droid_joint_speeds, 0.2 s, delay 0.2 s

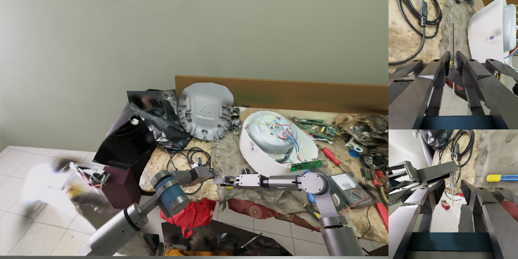R joints 109 -79 -94 -89 50 76 7, 467 -109 111, 40 63 -66, 12 -75 -64, 37. L joints -96 -108 144 -90 13 63 -73, 503 -93 112, 50 -51 -70, 12 -76 64, 14. Torso joints 232. Base. Camera 51 0 808, 73 0 -68, 0 -100 0

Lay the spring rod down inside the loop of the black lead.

[-0.06, 0.16, 0.16, -0.32, 0.15, 0.26, 0.12, 0.59, -0.31, 0.15, 0.25, 0.09, 0.07, 0.31, -0.64, 1.00, 0.000, 0.000, 0.000, 0.00]
